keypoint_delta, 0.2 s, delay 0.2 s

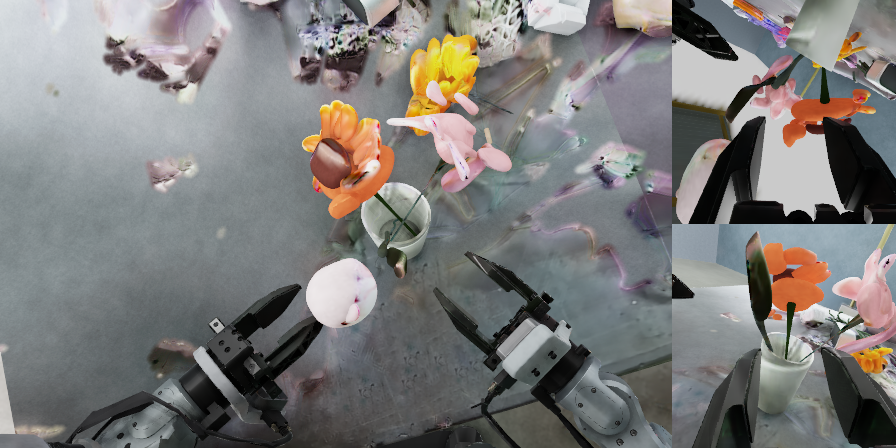R 75 731 119, -73 -4 68, 66 -25 70, 39. L -72 733 94, 73 12 67, -64 46 62, 38. Camera 854, -5 97 23, 100 6 0

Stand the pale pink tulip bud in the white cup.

done
